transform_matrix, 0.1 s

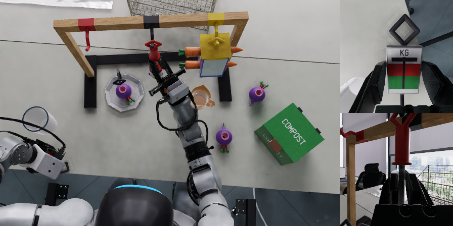R 404 30 211, 68 55 48, 63 -78 0, 8. L 142 306 24, -2 -14 -99, -93 37 -3, 46. Camera 86 -43 927, 24 2 -97, 10 -100 0
right matrix: -0.371 0.627 0.685 0.404 -0.304 -0.779 0.549 0.030 0.877 -0.004 0.480 0.211; gripper: 0.008
left matrix: -0.371 -0.929 -0.019 0.142 -0.919 0.370 -0.136 0.306 0.133 -0.033 -0.991 0.024; gripper: 0.046

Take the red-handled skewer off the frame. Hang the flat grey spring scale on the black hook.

right matrix: -0.372 0.626 0.685 0.404 -0.302 -0.780 0.548 0.030 0.878 -0.003 0.479 0.211; gripper: 0.000
left matrix: -0.338 -0.941 -0.006 0.152 -0.933 0.336 -0.128 0.281 0.122 -0.038 -0.992 0.039; gripper: 0.000
